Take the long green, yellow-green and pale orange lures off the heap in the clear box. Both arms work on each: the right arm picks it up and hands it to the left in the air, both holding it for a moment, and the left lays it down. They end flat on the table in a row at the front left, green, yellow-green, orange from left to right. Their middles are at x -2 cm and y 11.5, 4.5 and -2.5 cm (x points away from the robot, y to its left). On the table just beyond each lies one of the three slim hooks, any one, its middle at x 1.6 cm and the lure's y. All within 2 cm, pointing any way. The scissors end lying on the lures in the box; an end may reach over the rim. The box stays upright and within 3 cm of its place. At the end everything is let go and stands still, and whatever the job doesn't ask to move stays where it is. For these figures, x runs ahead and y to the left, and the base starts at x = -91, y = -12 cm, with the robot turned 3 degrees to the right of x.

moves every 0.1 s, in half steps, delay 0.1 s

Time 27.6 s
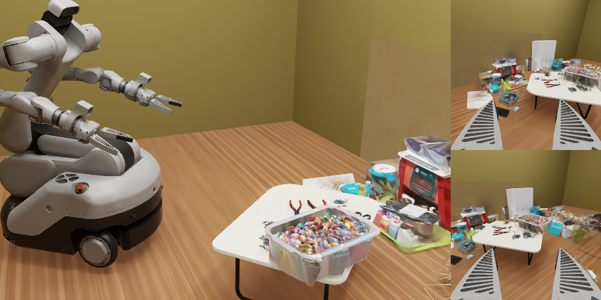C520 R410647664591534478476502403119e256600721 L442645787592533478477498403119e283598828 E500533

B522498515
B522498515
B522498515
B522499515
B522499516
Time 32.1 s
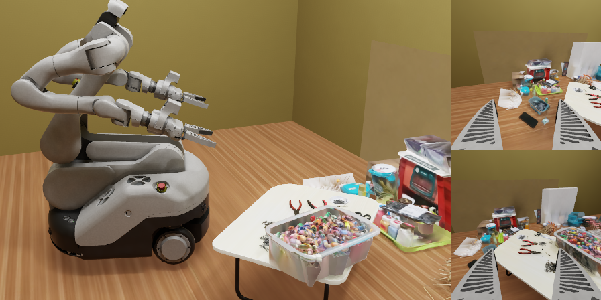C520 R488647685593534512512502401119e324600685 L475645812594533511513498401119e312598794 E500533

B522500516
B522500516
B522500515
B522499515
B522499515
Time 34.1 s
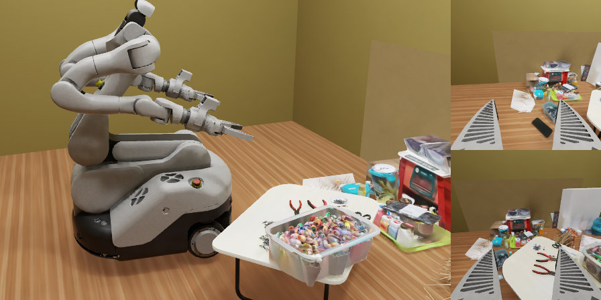C520 R520647703590534526528502404119e358600677 L486645827591533526528498404119e328598783 E500533

B522499515
B523499516
B523499516
B523499515
B522499515
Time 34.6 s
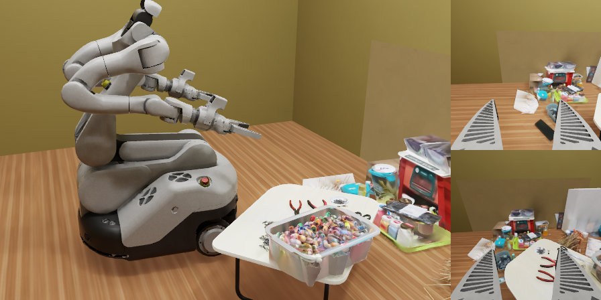C520 R527647708589534530531502405119e366600675 L488645830590533530532498405119e332598781 E500533

B522499515
B522499516
B522500516
B522500516
B523499515
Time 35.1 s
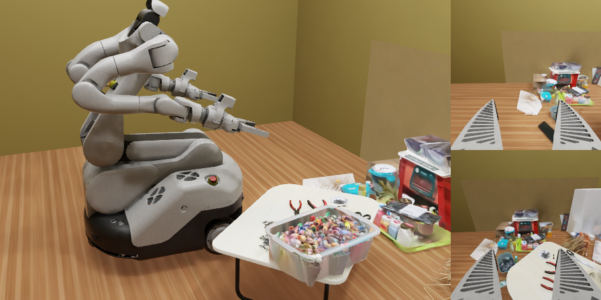C520 R535647714588534534535502407119e376600675 L491645835588533534536498407119e337598778 E500533

B523499515
B523499515
B523499516
B522499516
B522499516
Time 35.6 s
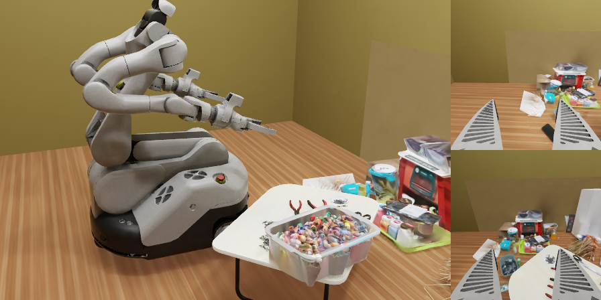C520 R541647720586534537539502408119e383600674 L493645838587533537540498408119e341598776 E500533

B522499515
B522499515
B522499515
B523499515
B523499516
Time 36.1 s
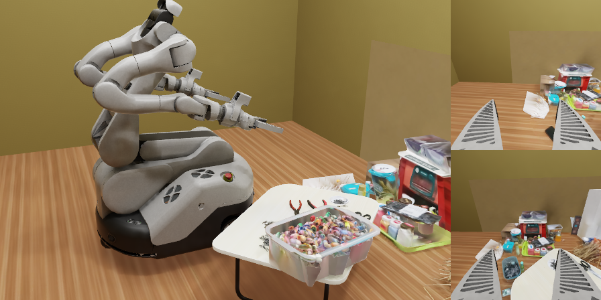C520 R548647726585534540542502409119e392600674 L495645842585533540543498410119e345598774 E500533

B518499511
B513499507
B508500503
hold
hold
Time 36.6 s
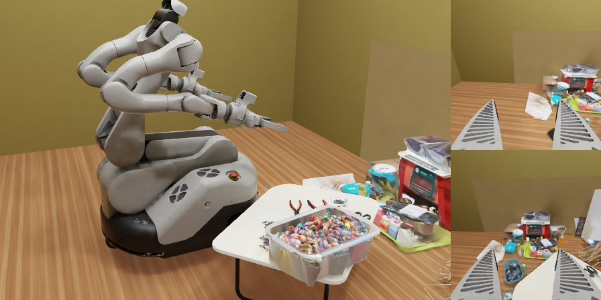C520 R552647730584534542544502410119e398600674 L497645845584533542545498411119e349598774 E498534

hold
hold
E230575
E230575
E275530
E348503
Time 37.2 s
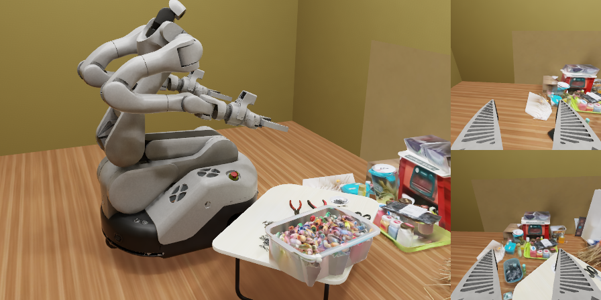C520 R552647730584534542544502410119e398600675 L497645845584533542545498411119e349598774 E474547

E420503
E481503
hold
hold
R504506485497498503460
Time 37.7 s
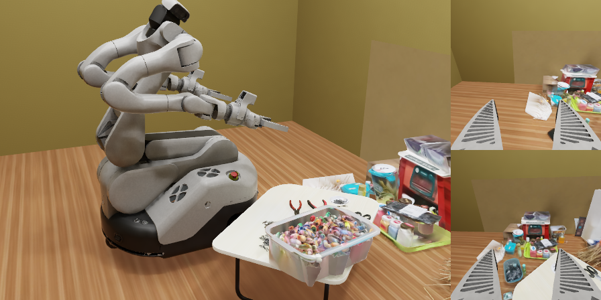C520 R552647730584534542544502410119e398600674 L497645845584533542545498411119e349598774 E446547

R510512469492496506460
R517518449487492510460
R522524436484490514460
R526528427481488517462 L509506476501508502460
R531532423480486518486e594576425 L520512452503516503460e489496534
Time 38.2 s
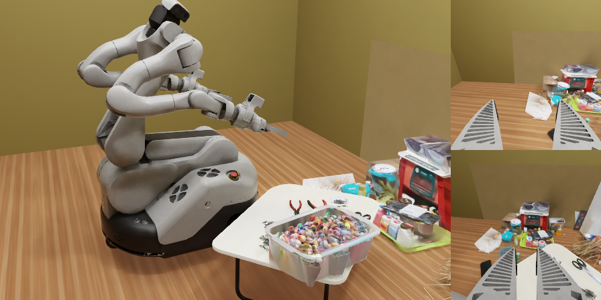C520 R556652717577547543550496413033e406609668 L497645844585533542545498411109e349599775 E446547

R537536411476484520500e617562400 L533526417504530505460e487502554
R538542400470482522500 L542532394505538506460
R540542394470482522500 L551534379505542506460
R540542394471480524500 L553538373507544506483
R539544391471480524500 L553538373507546506500
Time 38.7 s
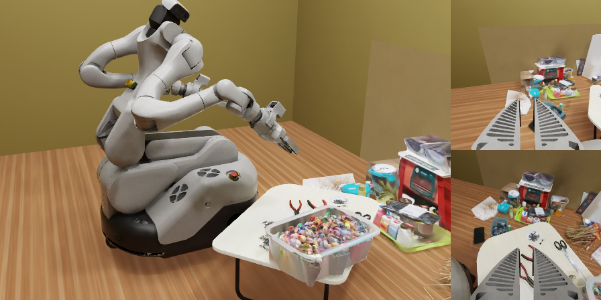C520 R564664690560571538563488423025e435618645 L507653820592536517517503402025e348603788 E446547

R541546390469482525500 L553536373507546506500
R538548384468482525500 L556536374507544506500
R538546384469480525500 L555536377507544506500
R538546384469480525500 L555534382510544507500
R538546384468480525500 L555534383511544506500
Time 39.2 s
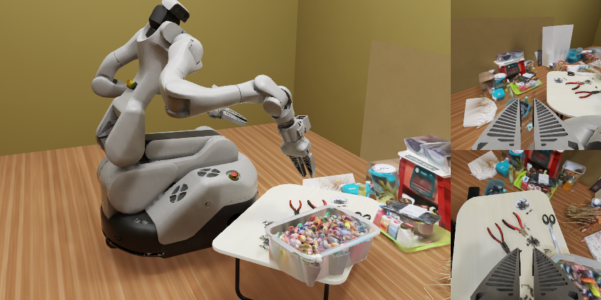C520 R574676661536590525577486438025e463602627 L520663786589542481477506403024e361620808 E446547

R538546389469480523500 L559532386511544504500
R535548392471482524500 L561532392508544503500
R527546407475484522500 L563532395510544502500
R527540422477486517500 L565532395511542504500
R516534451483488512500 L567530396511542504500
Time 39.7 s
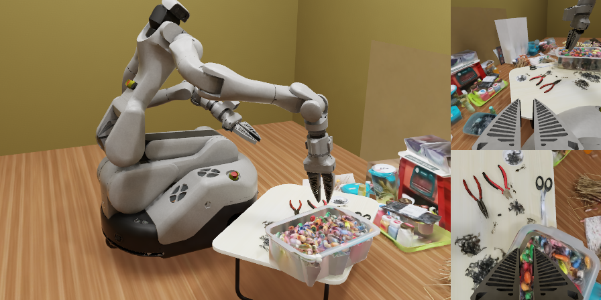C520 R582688634515599505588489453025e486590627 L532674752571549450439508421024e394637824 E446547

R513528475489492509500 L573526398510542502500
R505516491494496505500 L572524396509540500500
R509500500 L573524393507540501500
L570520392507540501500
L568516391505540502500
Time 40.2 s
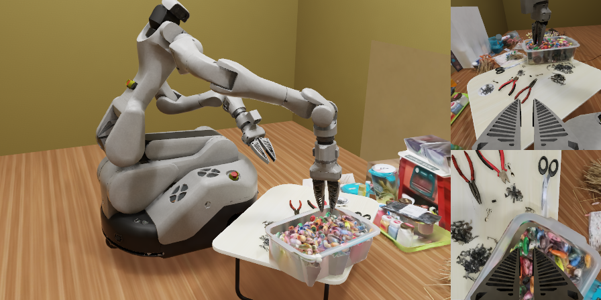C520 R584693629509600498590491458025e494588630 L545685723544557430413508451024e437641826 E446547

L557508407503534501500
L547504424503528501500
Re496514500 L528500446502518499500
Re496514500 L521494464499512498500
R505496506 L506496480500506500500
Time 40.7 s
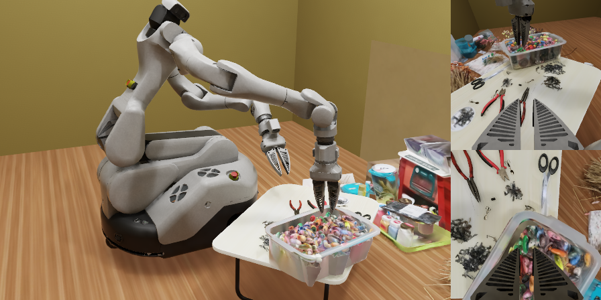C520 R584693629510600498590490458025e494589630 L556689704525560424404507473024e465632818 E446547

L503494492
R496504500 L498498496
R496502500
R496502500
hold
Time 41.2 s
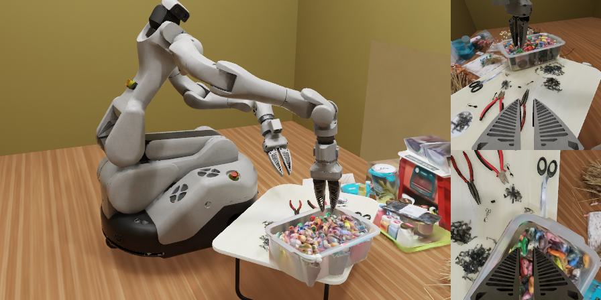C520 R585693629510599498590490458025e494589630 L557689702524560423403507475024e468630816 E446547

hold
hold
hold
R498508496
R498514495502504499500
R502518499
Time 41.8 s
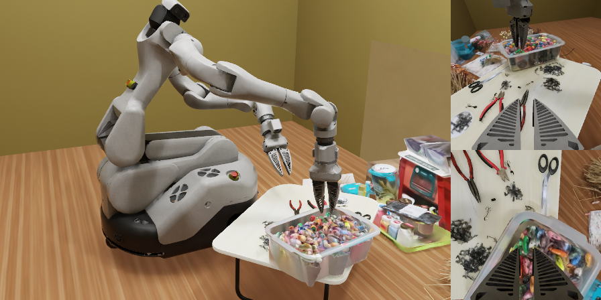C520 R584694628509600498590491458025e494590630 L556688702524560423403507475024e468630816 E446547

R502520499502504499500
R505514502
R508508503
R507506506e499516503
R506504504e499520503
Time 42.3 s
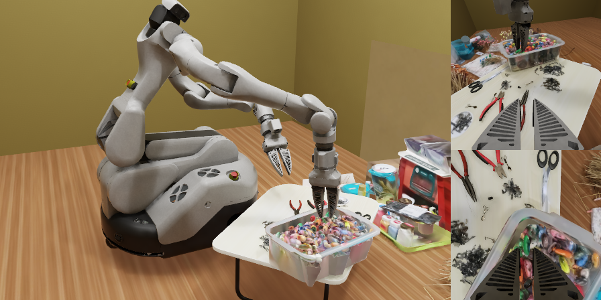C520 R583698627509600498589491456025e495590631 L556688702524560423403507475024e468630816 E446547

R512498508
R510500507
R504500505502498499481
R504500505502498499481
R503500503
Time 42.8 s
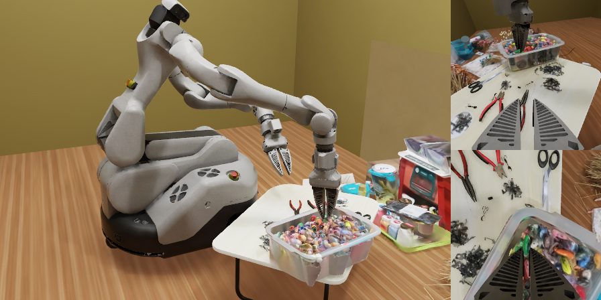C520 R583699628509600498589491456009e495592631 L556688702524560423403507475024e468630816 E446547

R503498503
R503498503
hold
hold
hold
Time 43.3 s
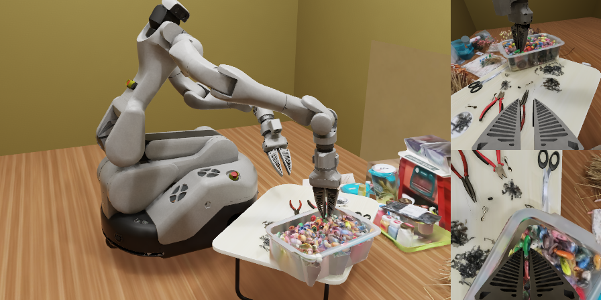C520 R584699628509600499589491456008e494592631 L556688702524560423403507475024e468630816 E446547

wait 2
R501482502
R499464503
R478458525499492498500
R464456551501484497500
R443484584503472497500
R437508605503462492500
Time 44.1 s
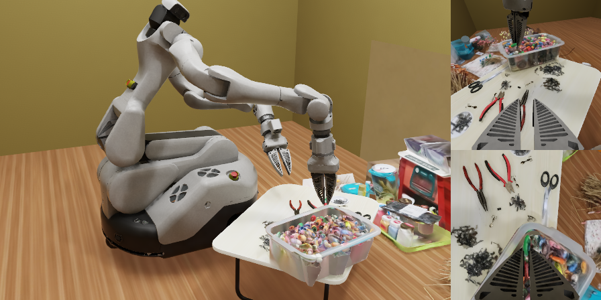C520 R583688638514599501593488465008e488593629 L556688702524560423403507475024e468630816 E446547

R437516614504458489500 L501500497
R442514616504456489500 L502500495
R445512617504456489500 L504500489
R445512617506456489500e462486488 L506500484
R443518604505460491500e472484491 L507500486
